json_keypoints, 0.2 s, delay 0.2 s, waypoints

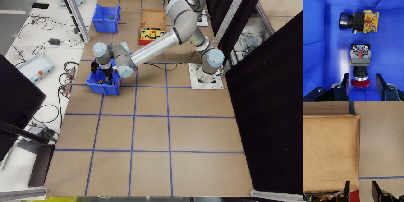R 304 -388 124, 1 51 -86, -100 3 0, 35. L 733 479 73, 0 0 -100, -1 -100 0, 44. Camera 465 1133 1020, -3 -46 -89, -100 -1 3
{"right": {"points": [301.9, -448.6, 227.8, 331.3, -388.8, 124.2, 275.9, -386.9, 124.4]}, "left": {"points": [733.2, 479.6, 193.1, 732.9, 447.4, 73.2, 733.2, 511.5, 73.1]}}

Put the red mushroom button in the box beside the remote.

{"right": {"points": [302.7, -448.2, 228.4, 331.9, -389.3, 124.3, 276.2, -387.5, 124.6]}, "left": {"points": [733.1, 481.1, 162.7, 732.7, 449.2, 42.7, 733.1, 512.8, 42.6]}}
